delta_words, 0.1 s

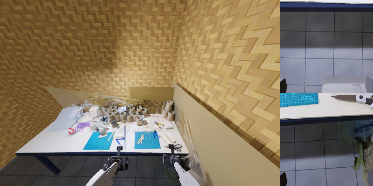R 246 778 333, 4 86 51, 100 -1 -7, 89. L -153 744 294, 0 91 42, 100 0 0, 89. Base. Head 0 27. Camera 973, 0 45 89, 100 1 0

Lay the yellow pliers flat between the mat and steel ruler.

R right 0 tipaway 0 L right 0 B509505500
